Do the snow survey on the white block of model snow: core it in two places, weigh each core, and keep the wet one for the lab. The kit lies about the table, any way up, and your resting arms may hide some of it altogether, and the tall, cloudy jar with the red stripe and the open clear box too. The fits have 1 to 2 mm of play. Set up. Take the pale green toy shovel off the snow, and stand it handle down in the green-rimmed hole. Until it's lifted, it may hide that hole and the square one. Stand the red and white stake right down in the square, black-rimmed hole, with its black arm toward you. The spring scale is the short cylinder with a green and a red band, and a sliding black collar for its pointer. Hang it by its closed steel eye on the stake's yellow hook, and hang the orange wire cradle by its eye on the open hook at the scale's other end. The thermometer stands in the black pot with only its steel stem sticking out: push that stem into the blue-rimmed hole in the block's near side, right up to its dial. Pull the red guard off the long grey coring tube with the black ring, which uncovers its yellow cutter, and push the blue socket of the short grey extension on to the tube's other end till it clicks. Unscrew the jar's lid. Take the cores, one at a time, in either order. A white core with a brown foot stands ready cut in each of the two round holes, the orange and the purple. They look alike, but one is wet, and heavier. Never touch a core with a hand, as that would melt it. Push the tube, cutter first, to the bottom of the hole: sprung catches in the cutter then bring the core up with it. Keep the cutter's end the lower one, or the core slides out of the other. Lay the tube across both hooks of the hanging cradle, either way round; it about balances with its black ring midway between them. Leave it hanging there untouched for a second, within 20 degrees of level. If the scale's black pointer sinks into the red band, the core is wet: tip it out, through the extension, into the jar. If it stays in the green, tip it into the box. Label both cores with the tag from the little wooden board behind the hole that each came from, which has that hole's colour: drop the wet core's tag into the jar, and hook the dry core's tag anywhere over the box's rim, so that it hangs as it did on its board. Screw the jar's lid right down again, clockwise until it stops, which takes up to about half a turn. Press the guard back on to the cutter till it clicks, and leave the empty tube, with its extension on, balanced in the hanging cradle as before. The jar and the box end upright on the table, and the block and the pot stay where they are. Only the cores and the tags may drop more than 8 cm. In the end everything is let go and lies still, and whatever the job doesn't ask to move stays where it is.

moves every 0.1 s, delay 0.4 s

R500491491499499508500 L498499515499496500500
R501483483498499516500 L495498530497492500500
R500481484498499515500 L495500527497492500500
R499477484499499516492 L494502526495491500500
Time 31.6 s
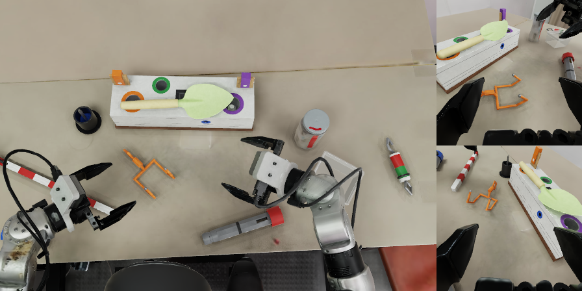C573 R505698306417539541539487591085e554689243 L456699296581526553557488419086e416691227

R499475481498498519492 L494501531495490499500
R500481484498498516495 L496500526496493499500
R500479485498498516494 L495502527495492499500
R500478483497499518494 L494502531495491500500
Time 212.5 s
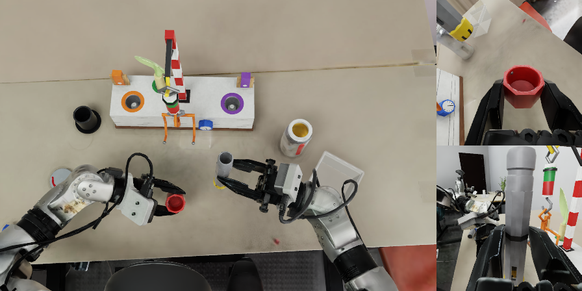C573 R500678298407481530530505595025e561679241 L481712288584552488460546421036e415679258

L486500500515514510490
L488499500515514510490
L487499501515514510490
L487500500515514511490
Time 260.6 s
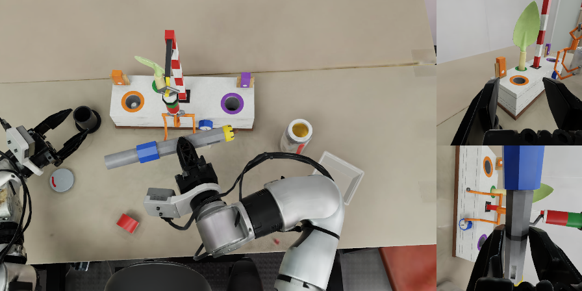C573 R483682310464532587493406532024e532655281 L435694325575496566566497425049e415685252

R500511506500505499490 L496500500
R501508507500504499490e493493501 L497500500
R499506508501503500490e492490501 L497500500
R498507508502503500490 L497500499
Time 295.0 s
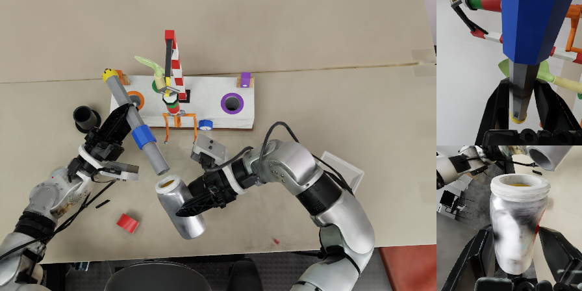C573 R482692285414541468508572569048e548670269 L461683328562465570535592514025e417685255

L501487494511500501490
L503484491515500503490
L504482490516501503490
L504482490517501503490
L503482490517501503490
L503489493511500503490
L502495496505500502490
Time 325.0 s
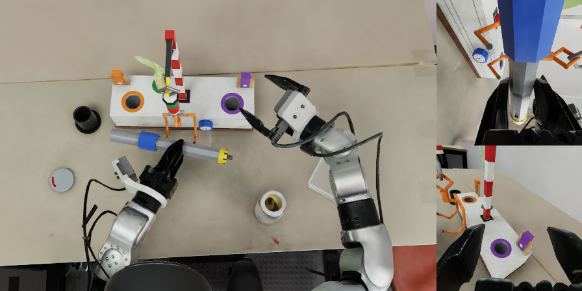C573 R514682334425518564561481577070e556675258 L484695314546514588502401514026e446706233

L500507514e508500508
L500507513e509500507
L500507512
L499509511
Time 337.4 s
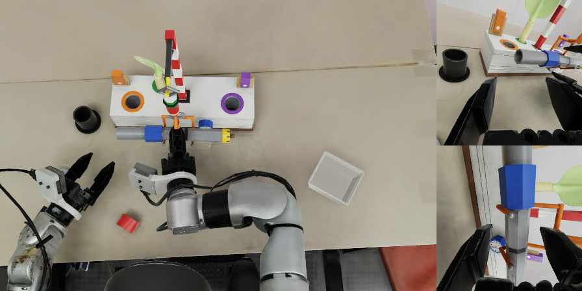C573 R478707323485531594507406533053e518670280 L444706310549516586583462460056e419693224

R500498501501500501460
R500498501501500500475
R501498502501500500475
R501499501500500500475
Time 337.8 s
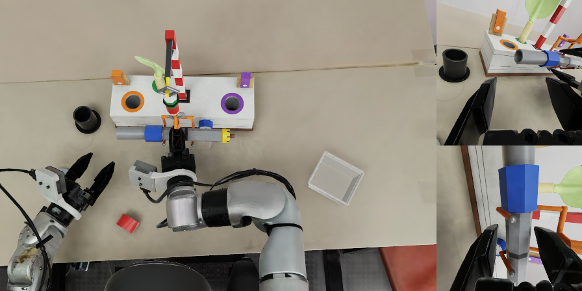C573 R477707324485531594508406533033e518670280 L444706310549516586583462460056e419693224

hold
R500498501
R500498502
R500498502
R501498501
R501498502
R501498501
R501499501
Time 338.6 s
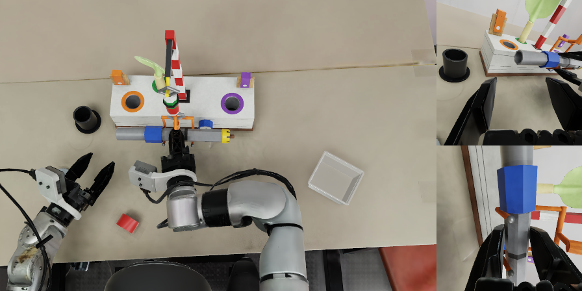C573 R477707324484531594508406533026e518670280 L444706310549516586583462460056e419693224

R500499501
R501498502
R501499501
R501499501
R500499501
R503493502501499497490
R506488503501498493490
R505485501501493494490
R503486497500489496490
R500487492500488499490
R496489487501488500490
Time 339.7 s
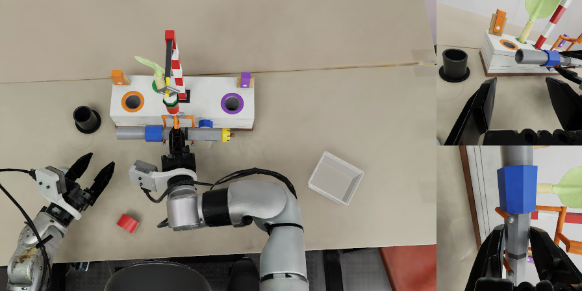C573 R478705324484531594506405532026e519668280 L444706310549516586583462460056e419693224

R496492484500492501490
R498492486501496501490
R499492489
R501494492
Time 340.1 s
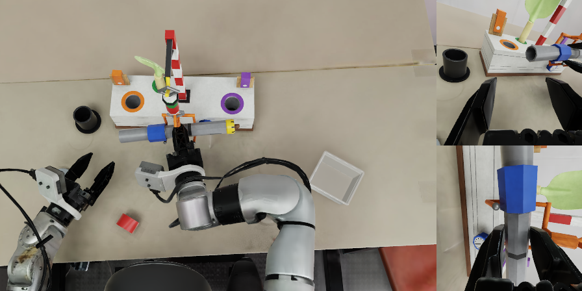C573 R479701322474532591497406533026e523663282 L444706310549516586583462460056e419693224

R500494493
R500495493
R500495492e497495501
R500495492e496493501
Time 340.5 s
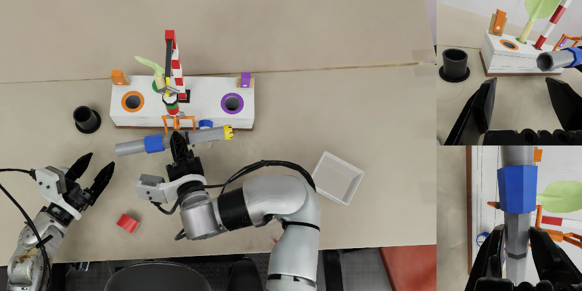C573 R478699318471532590496405532026e525662281 L444706310549516586583462460056e419693224

R500497494
R501500496
hold
hold
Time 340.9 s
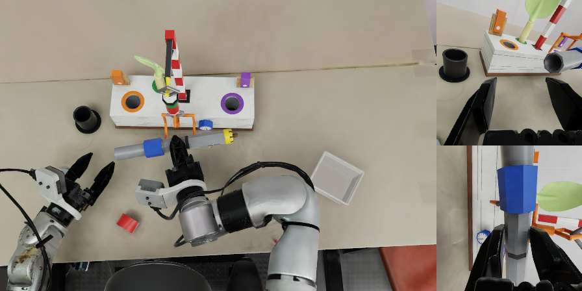C573 R478697316471531590496405531026e524662281 L444706310549516586583462460056e419693224

hold
hold
hold
R508490497500501502490
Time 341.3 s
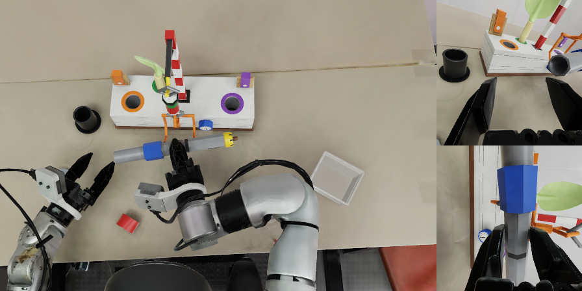C573 R478697314471532590496405532026e525661282 L444706310549516586583462460056e419693224

R517482494500501504490
R521478493500503511490
R519480493501504518490
R518482494500505522490
R520482496500505523490
R520481498501505521490
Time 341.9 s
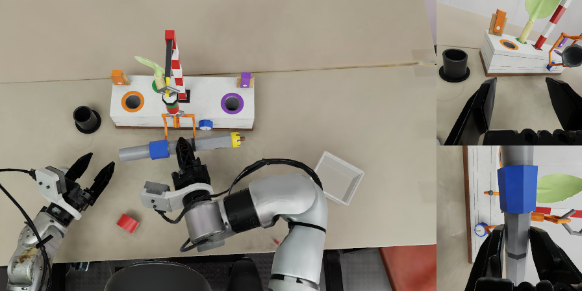C573 R484692313472529591501405531026e530660280 L444706310549516586583462460056e419693224

R519484498500504520490
R519486498500504517490
R521487499500504516490
R523489499500504515490
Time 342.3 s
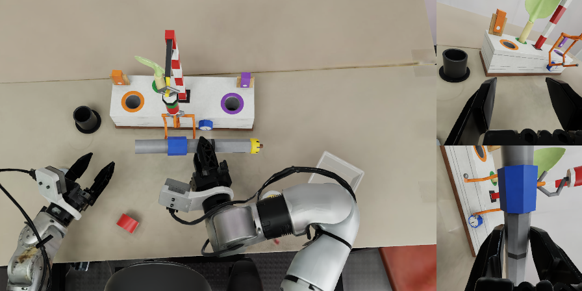C573 R491687312473524593524408531026e540659277 L444706310549516586583462460056e419693224

R525490500499504514490
R525492499499504512490
R525492499499504511490
R526495499499504509490
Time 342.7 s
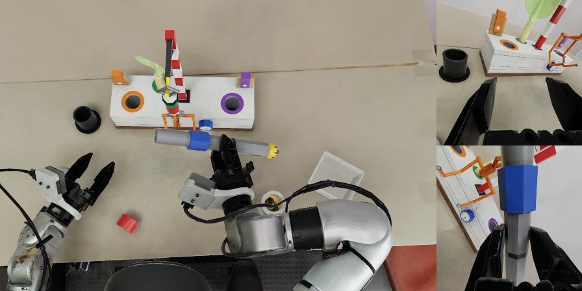C573 R502683312476519595546416529026e552657268 L444706310549516586583462460056e419693224

R527496500499504508490
R530498499498504506490
R533499498498504505490
R536502497498505502490
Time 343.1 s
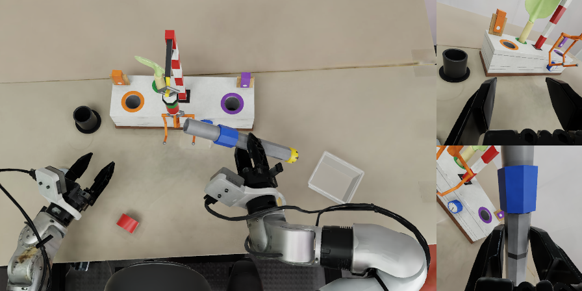C573 R512681312481519596556422527026e560653258 L444706310549516586583462460056e419693224

R537505496498505501490
R529506497498503500490
R531507495498504498490
R533510493497504497490
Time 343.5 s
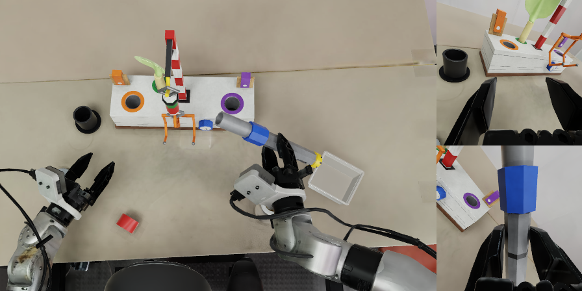C573 R526680312488520597563426523026e564647245 L444706310549516586583462460056e419693224

R541511491497506495490
R540513490497506493490
R540514488497506492490
R541515486497506491490
